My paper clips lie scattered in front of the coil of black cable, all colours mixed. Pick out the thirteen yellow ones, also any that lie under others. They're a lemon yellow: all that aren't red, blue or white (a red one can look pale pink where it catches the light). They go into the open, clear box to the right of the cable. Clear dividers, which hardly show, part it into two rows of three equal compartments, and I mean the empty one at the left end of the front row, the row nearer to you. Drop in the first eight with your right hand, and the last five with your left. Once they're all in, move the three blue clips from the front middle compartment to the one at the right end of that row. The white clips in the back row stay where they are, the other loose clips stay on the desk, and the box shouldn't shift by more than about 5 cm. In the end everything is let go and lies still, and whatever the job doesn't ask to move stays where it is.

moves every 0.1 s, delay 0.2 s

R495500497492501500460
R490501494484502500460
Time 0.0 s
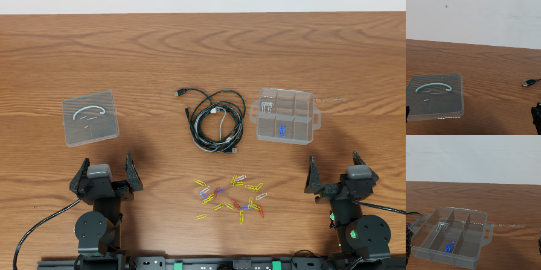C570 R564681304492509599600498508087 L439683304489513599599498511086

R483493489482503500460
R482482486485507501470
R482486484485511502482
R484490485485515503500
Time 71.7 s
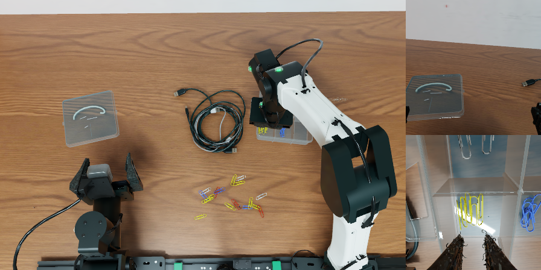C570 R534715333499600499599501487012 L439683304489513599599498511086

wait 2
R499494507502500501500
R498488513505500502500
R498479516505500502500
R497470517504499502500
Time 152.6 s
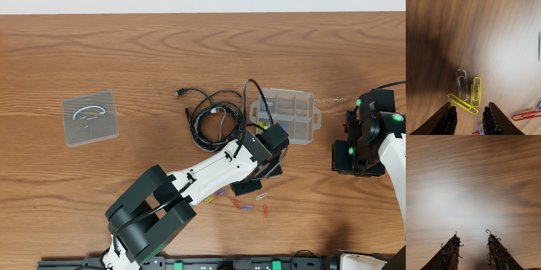C570 R576700300499600498599501486017 L516719298499600501526501404017

L500502499
L499502499
L499502499
L499502499
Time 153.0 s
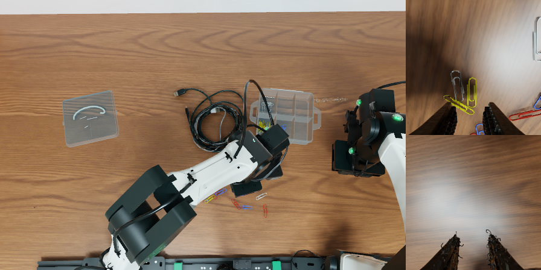C570 R576700300499600498599501486017 L516719297499600500525500403017

L499502499
L499502500
hold
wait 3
L502500494498499499520
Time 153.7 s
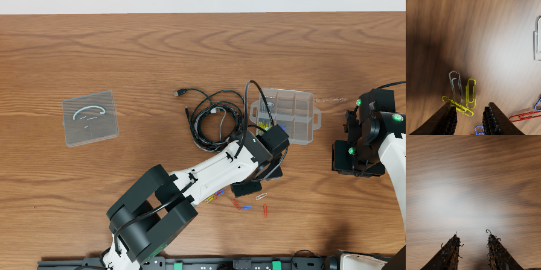C570 R576700300499600498599501486017 L516720297499600499525500403017

L503501488495499498520
L503501488495499498510
L504500487494499498500
L504500487494499498500
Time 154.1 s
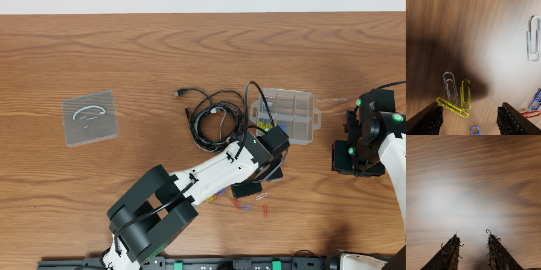C570 R576700300499600498599501486017 L516720296499600498525498403037

L504500487494499498500
L503503491496499498500
L501507495497498499500
L500507497
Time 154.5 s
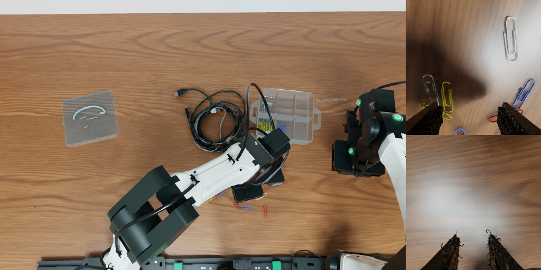C570 R576700300499600498599501486017 L517720292501600492524492403037

L501507499
L501507501
L501505501
L501503501
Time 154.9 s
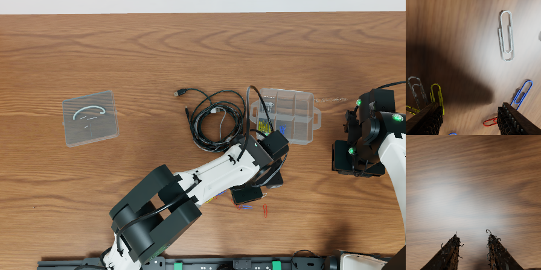C570 R576700300499600498599501486017 L517722291501599490524490404037

L501502501
L501502501
L500502501
hold
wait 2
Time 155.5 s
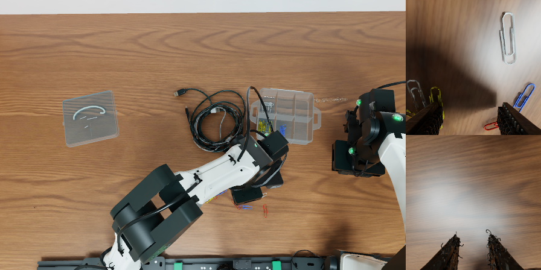C570 R576700300499600498599501486017 L517723291501599490524490404037

L501501500500500500475
L501501500500500500475
L500501499499500500487
hold
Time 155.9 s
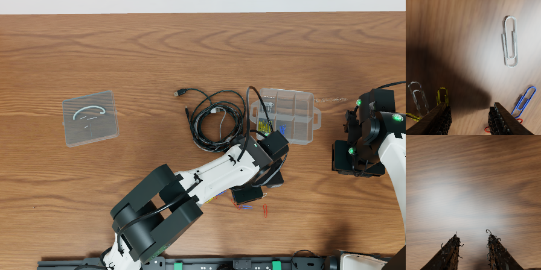C570 R576700300499600498599501486017 L517723291501599490525490404019

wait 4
L505490504502500498500
L511481508503500495500
L508478507508500498505
L505475505513500501505
L501474508512500502500
L498473509510500501500
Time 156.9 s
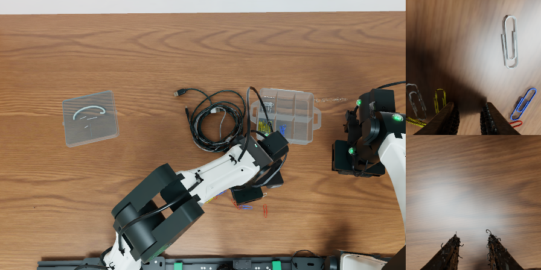C570 R576700300499600498599501486017 L517724291501600490526490404015

L497480512508500500500
L500485514507500499500
L501486513506500498500
L501489512506500498500
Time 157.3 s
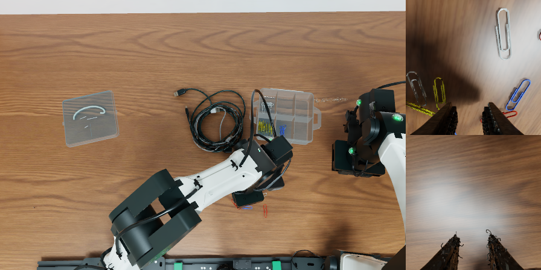C570 R576700300499600498599501486017 L517721290497600494525495403017

L501492512506500499500
L500493511506500499500
L499493510505500499500
L498492509504500500500
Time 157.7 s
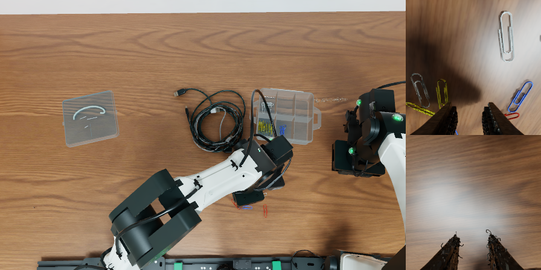C570 R576700300499600498599501486017 L517721291498600495525496403017

L498492508504500500500
L498492508504500500500
L498492508504500500500
L498492508504500500500
L499492507503500499500
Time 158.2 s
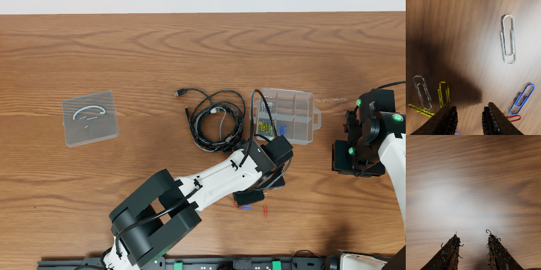C570 R576700300499600498599501486017 L517722291498600496525497403017

L501492504
L502493502
L502496501
L502498501
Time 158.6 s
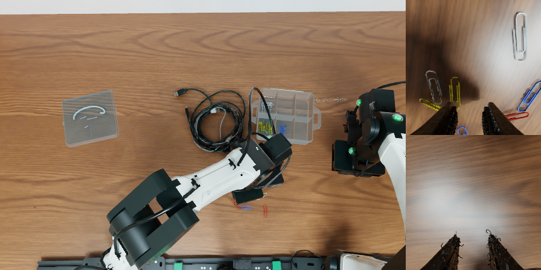C570 R576700300499600498599501486017 L516720293498600499526499403017

hold
hold
hold
hold
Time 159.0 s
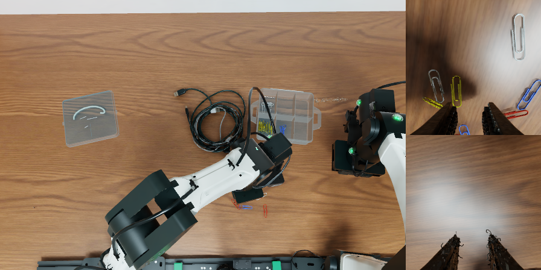C570 R576700300499600498599501486017 L517720293499600499525500403017

hold
L505501506
L507502511500498500500
L508504513
L504509508
L499516502498499503500
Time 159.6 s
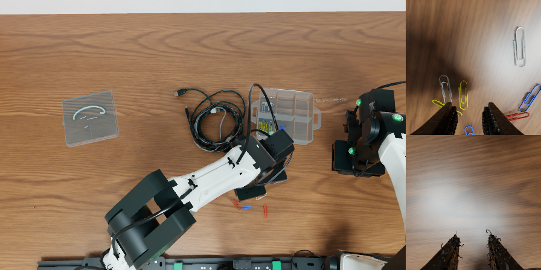C570 R576700300499600498599501486017 L518718295501600501525500403017

L498519499498499503500
L497520498498499503500
L497523497498499503500
L495521495497499504500
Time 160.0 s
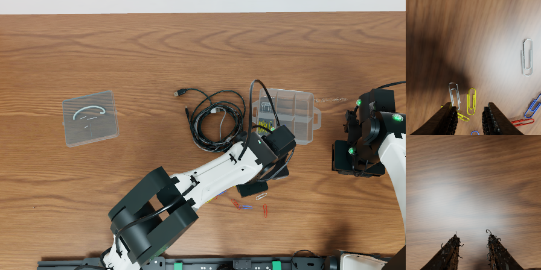C570 R576700300499600498599501486017 L520718297502600501526501404017

L493523493496499505500
L493524493496499505500
L493523493497499505500
L493521493497499505500
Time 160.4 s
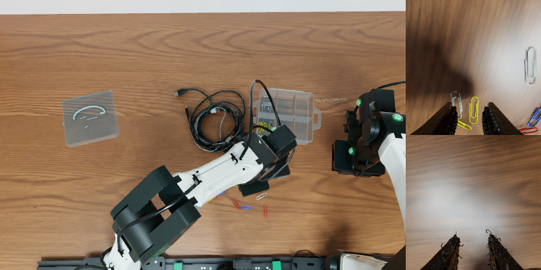C570 R576700300499600498599501486017 L521719298503600502526501404017

L492519492497499505500
L492519492496499505500
L492519492496499505500
L492519492496499504500
L493516492497499504500
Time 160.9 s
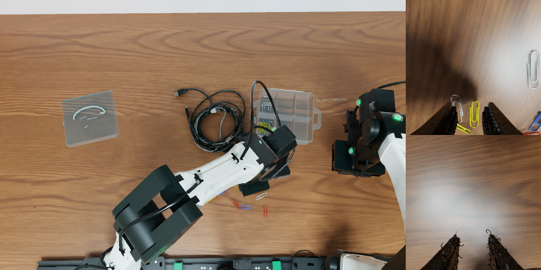C570 R576700300499600498599501486017 L521720298503600502526501404017

L496509495
L498505497
L498505498
L498504498
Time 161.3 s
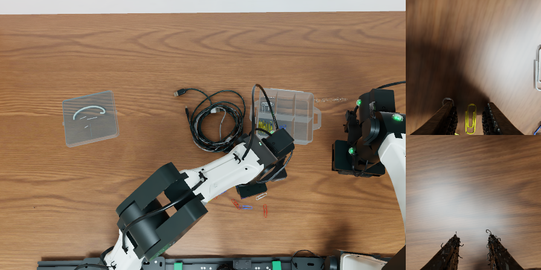C570 R576700300499600498599501486017 L519724297500600500527500404017

L498504498
L498504498
L498504498
L503494502501501499500
L508483506502501496500
L506485504502501498493
L504487502501501498493
L505487503
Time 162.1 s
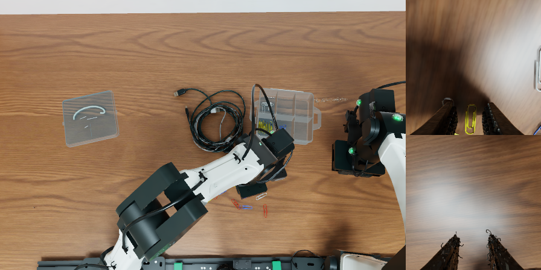C570 R576700300499600498599501486017 L519724297500600500528500404015

L505489503501501498500
L503492501
L502494501500501499500
L501494500
